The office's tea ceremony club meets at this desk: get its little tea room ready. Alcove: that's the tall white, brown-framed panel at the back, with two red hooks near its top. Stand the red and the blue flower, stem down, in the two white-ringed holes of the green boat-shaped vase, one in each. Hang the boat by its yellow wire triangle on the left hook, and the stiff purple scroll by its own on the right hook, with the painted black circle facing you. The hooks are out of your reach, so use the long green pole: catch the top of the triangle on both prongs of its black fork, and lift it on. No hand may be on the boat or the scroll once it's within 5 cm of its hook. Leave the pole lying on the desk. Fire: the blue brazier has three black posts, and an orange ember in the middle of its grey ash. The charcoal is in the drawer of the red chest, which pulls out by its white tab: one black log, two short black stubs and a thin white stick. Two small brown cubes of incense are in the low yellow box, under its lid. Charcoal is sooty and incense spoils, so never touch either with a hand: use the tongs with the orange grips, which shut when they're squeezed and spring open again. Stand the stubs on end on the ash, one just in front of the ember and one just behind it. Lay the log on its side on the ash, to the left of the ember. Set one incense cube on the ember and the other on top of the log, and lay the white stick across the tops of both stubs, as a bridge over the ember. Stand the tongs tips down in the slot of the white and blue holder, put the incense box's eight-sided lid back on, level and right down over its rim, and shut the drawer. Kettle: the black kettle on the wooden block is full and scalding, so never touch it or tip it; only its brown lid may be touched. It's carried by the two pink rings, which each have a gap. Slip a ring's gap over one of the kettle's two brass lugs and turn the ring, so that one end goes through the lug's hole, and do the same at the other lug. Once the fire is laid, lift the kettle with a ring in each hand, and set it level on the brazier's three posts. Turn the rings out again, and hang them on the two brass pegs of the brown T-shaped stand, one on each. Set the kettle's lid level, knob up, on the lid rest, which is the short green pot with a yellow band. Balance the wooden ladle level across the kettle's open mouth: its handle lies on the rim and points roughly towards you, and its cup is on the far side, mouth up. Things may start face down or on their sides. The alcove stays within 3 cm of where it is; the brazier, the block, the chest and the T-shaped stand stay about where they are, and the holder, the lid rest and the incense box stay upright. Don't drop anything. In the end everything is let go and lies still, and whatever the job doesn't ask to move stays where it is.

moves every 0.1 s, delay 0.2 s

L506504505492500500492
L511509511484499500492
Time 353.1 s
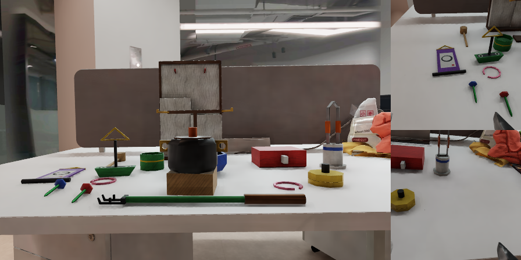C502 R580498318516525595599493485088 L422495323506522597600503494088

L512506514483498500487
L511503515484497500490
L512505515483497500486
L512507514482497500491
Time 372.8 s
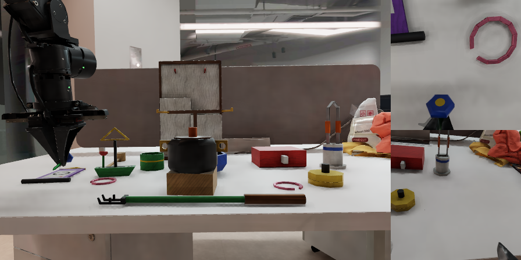C502 R580498318516525595599493485088 L440515359502599516600499498004

L512483520524500499497
L512485521524500499497
L512485521524501499497
L512487521524500499497
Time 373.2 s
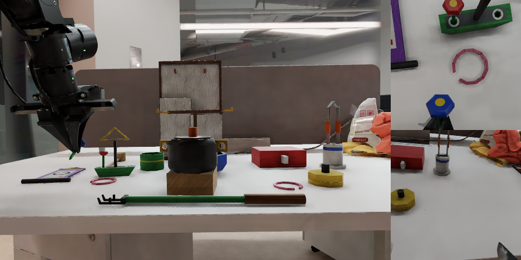C502 R580498318516525595599493485088 L445510364503591542600498496004

L512487521525500499497
L512489521526501499497
L512490521526501499497
L512490521526500498497
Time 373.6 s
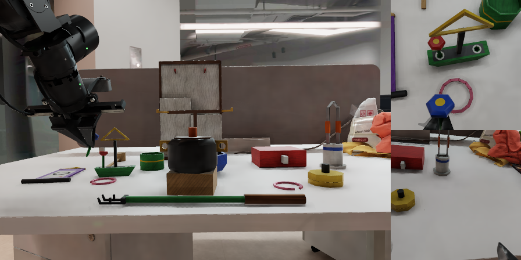C502 R580498318516525595599493485088 L449508369505576565600498494004

L513493521525500498497
L509494516519500499497
L506492512514500499497
L503492509511500499497
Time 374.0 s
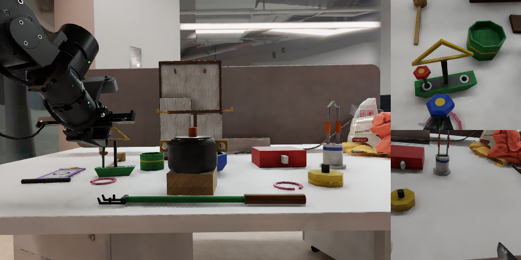C502 R580498318516525595599493485088 L454509374508555583600499491004

L503496506509500499497
L504497505508499500497
L504497506508499500497
L503497506508500499497
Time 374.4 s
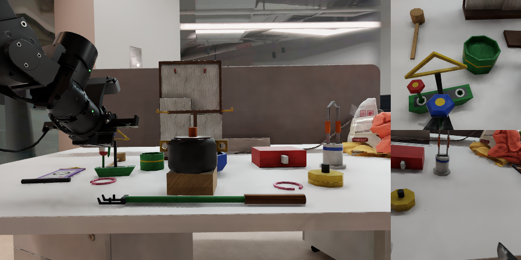C502 R580498318516525595599493485088 L455508377509546589600499491004

L502497505507500499497
L503497505508500499497
L504497505508500499497
L504498505508500499497
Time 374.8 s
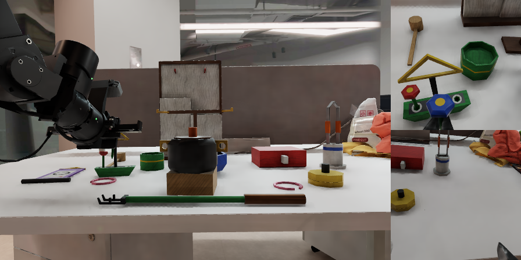C502 R580498318516525595599493485088 L456509378509539591600499490004

L503497505508500499497
L503498505508499499497
L503498505508499499497
L503499504508500499497
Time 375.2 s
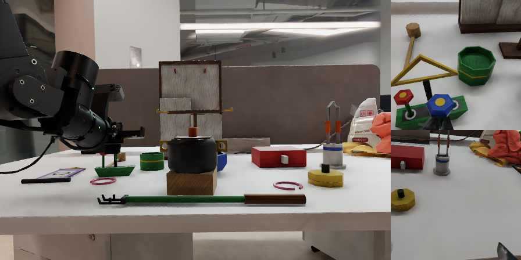C502 R580498318516525595599493485088 L457511380510533594599500490004

L503498504508500499497
L503499504508500499497
L504499504508500500497
L504498504508500500497
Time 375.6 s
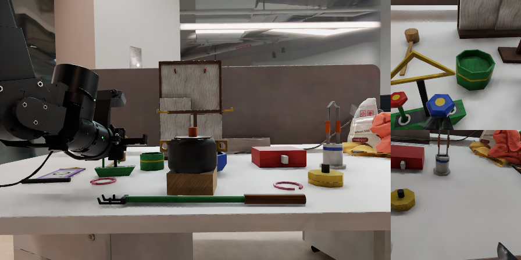C502 R580498318516525595599493485088 L458513381510526596599500489004

L504497505508500499497
L502496503506500499497
L501495501504499499497
L500494501503499499497
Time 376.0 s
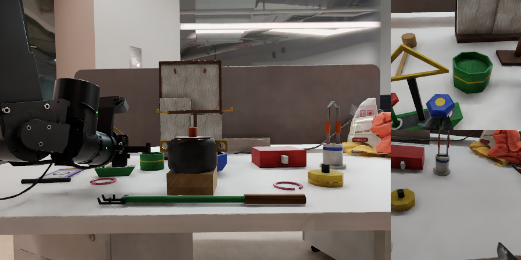C502 R580498318516525595599493485088 L460514382511520597599501489004

L500496501
L500496501
L500496500
L500497500
